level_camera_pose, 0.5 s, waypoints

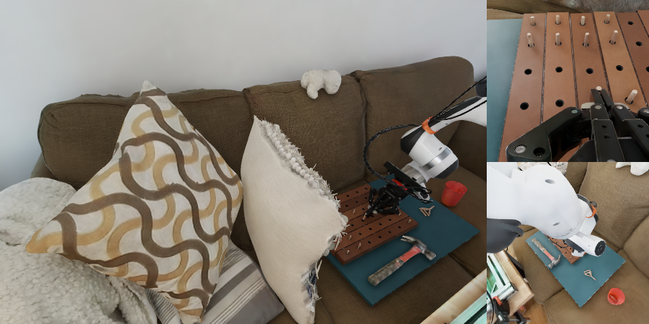R 484 780 753, -73 58 -35, -43 0 90, 4. Camera 880, 3 60 80, 100 -5 0
R621695438427558465457500590004

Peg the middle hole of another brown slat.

R621697438427558465457500590000
